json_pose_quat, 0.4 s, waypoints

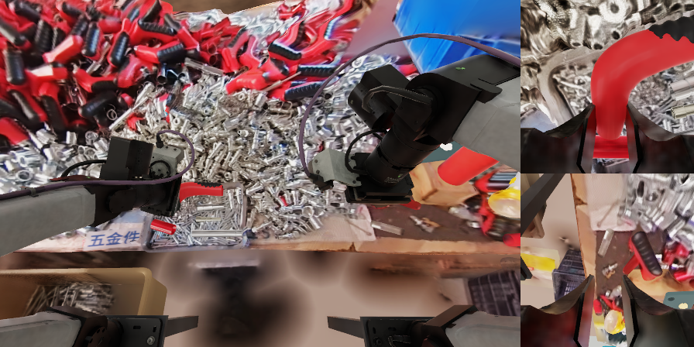R 241 -215 186, -3 5 -100, 100 1 -3, 28. L 285 234 46, 46 -14 -87, -29 -96 0, 29. Camera 57 3 598, 49 1 -87, 0 -100 -1
{"right": {"position": [0.241, -0.215, 0.186], "rotation": [0.029, -0.703, -0.711, -0.010], "gripper": 0.028}, "left": {"position": [0.285, 0.234, 0.046], "rotation": [0.039, 0.957, -0.142, 0.249], "gripper": 0.029}}

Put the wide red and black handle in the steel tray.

{"left": {"position": [0.282, 0.236, 0.038], "rotation": [0.036, 0.958, -0.142, 0.247], "gripper": 0.045}}
